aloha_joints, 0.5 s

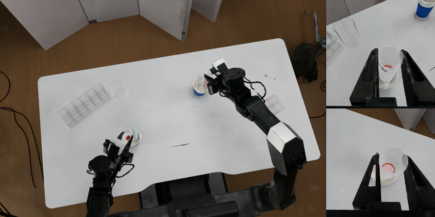R joints 21 120 -97 14 1 0, 500 -145 229, 75 28 -60, 35 -94 0, 29. L joints -13 79 -35 -19 -16 8, 317 206 239, 78 -48 -40, -53 -85 -2, 29. Camera 144 105 1210, 25 -5 -97, -18 -98 0
[-0.233, 1.386, -0.613, -0.331, -0.279, 0.145, 0.31, 0.362, 2.095, -1.700, 0.250, 0.010, 0.006, 0.31]

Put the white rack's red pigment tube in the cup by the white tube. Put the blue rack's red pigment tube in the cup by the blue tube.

[-0.247, 1.591, -0.281, -0.856, -0.270, 0.141, 0.19, 0.361, 2.128, -1.353, -0.128, 0.014, 0.000, 0.20]
